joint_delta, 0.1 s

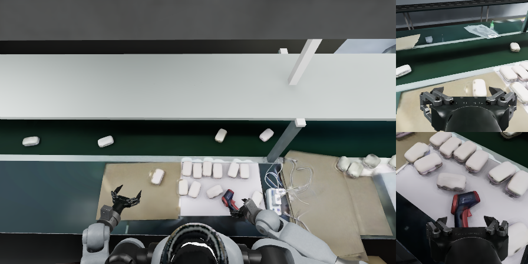R joints -105 18 19 139 56 -41 18, 250 -194 81, 40 29 -87, 60 -80 1, 84. L joints 128 -72 -74 -137 -27 30 30, 310 346 197, 81 -19 -55, -25 -97 -3, 102. Camera 35 -13 1306, 47 2 -88, 1 -100 -2

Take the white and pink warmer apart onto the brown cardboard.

R544491451501512496515499
